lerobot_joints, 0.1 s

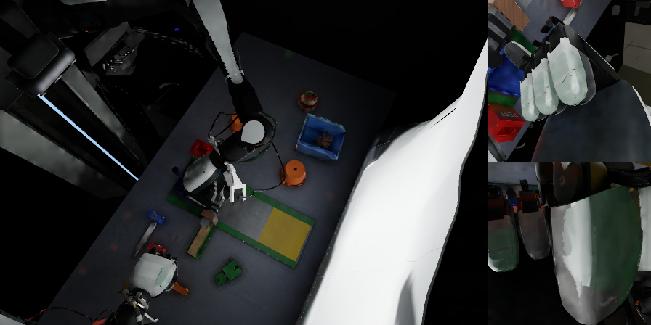R joints -43 -68 100 -89 81 -15, 360 -225 17, -50 -3 -87, 6 -100 0, 20, tips 34 95 72, 35 49 76, 22 75 8, 38 73 -4, 53 71 -16. L joints 10 -83 91 119 -83 25, 413 26 109, 14 1 -99, -72 -69 -11, 33, tips 27 -102 79, 26 -43 82, 19 -74 16, 35 -73 4, 52 -73 -8. Camera 571 -108 850, -18 32 -93, 87 49 0
{"right_j1.pos": -42.6, "right_j2.pos": -68.3, "right_j3.pos": 100.2, "right_j4.pos": -89.1, "right_j5.pos": 80.9, "right_j6.pos": -14.9, "right_grip.pos": 21, "right_thumb_x.pos": 34.2, "right_thumb_y.pos": 94.7, "right_thumb_z.pos": 71.5, "right_index_x.pos": 34.8, "right_index_y.pos": 49.2, "right_index_z.pos": 76.4, "right_middle_x.pos": 21.8, "right_middle_y.pos": 75.0, "right_middle_z.pos": 8.3, "right_ring_x.pos": 38.1, "right_ring_y.pos": 72.7, "right_ring_z.pos": -4.3, "right_little_x.pos": 53.3, "right_little_y.pos": 70.7, "right_little_z.pos": -16.2, "left_j1.pos": 10.3, "left_j2.pos": -82.8, "left_j3.pos": 90.8, "left_j4.pos": 118.6, "left_j5.pos": -83.2, "left_j6.pos": 25.4, "left_grip.pos": 34, "left_thumb_x.pos": 26.9, "left_thumb_y.pos": -101.8, "left_thumb_z.pos": 79.0, "left_index_x.pos": 26.0, "left_index_y.pos": -42.9, "left_index_z.pos": 81.7, "left_middle_x.pos": 19.0, "left_middle_y.pos": -73.7, "left_middle_z.pos": 16.0, "left_ring_x.pos": 35.5, "left_ring_y.pos": -73.3, "left_ring_z.pos": 4.2, "left_little_x.pos": 51.6, "left_little_y.pos": -73.1, "left_little_z.pos": -7.6}

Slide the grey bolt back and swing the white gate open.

{"right_j1.pos": -42.6, "right_j2.pos": -68.3, "right_j3.pos": 100.2, "right_j4.pos": -89.1, "right_j5.pos": 80.9, "right_j6.pos": -14.9, "right_grip.pos": 29, "right_thumb_x.pos": 34.2, "right_thumb_y.pos": 94.0, "right_thumb_z.pos": 71.4, "right_index_x.pos": 34.8, "right_index_y.pos": 49.8, "right_index_z.pos": 76.2, "right_middle_x.pos": 21.8, "right_middle_y.pos": 75.0, "right_middle_z.pos": 8.3, "right_ring_x.pos": 38.1, "right_ring_y.pos": 72.7, "right_ring_z.pos": -4.3, "right_little_x.pos": 53.3, "right_little_y.pos": 70.7, "right_little_z.pos": -16.2, "left_j1.pos": 10.3, "left_j2.pos": -82.8, "left_j3.pos": 91.2, "left_j4.pos": 119.5, "left_j5.pos": -81.9, "left_j6.pos": 26.0, "left_grip.pos": 31, "left_thumb_x.pos": 26.8, "left_thumb_y.pos": -102.2, "left_thumb_z.pos": 79.1, "left_index_x.pos": 26.0, "left_index_y.pos": -42.6, "left_index_z.pos": 81.7, "left_middle_x.pos": 19.0, "left_middle_y.pos": -73.7, "left_middle_z.pos": 16.0, "left_ring_x.pos": 35.5, "left_ring_y.pos": -73.3, "left_ring_z.pos": 4.2, "left_little_x.pos": 51.6, "left_little_y.pos": -73.1, "left_little_z.pos": -7.6}
